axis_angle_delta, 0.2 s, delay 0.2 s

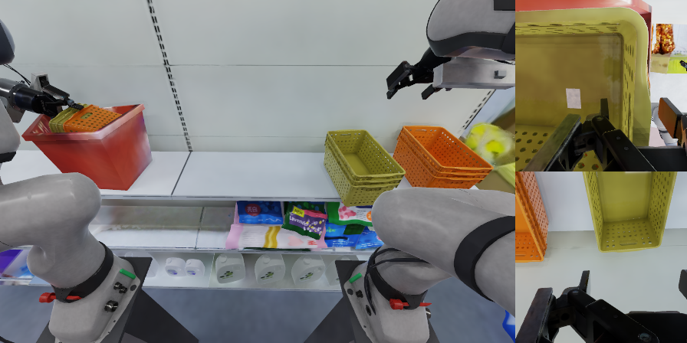R 349 -435 390, 47 0 -88, 1 100 1, 88. L 453 575 277, 1 -93 -37, 6 -37 93, 54. Camera -208 -53 638, 73 2 -69, 2 -100 -1

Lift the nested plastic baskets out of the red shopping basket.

left position: 0.2 0.2 -0.2; rotation: -0.17 0.28 -0.95 0.4; gripper: 1.4
